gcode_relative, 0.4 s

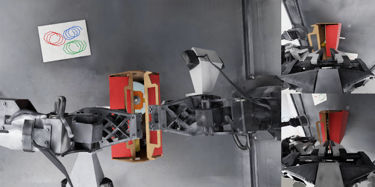R -15 -89 287, -2 50 -87, 2 -87 -50, 2. L -30 -1 292, 2 -38 -93, -2 93 -38, 21. Camera 1 -9 867, 6 -7 -100, -2 -100 7

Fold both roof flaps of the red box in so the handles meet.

T1 G91 G1 X-0.4 Y15.4 Z-13.0 A-3.8 B-0.1 C0.0 S0.0
T2 G91 G1 X-51.1 Y10.5 Z1.3 A-4.1 B-4.0 C2.8 S10.1
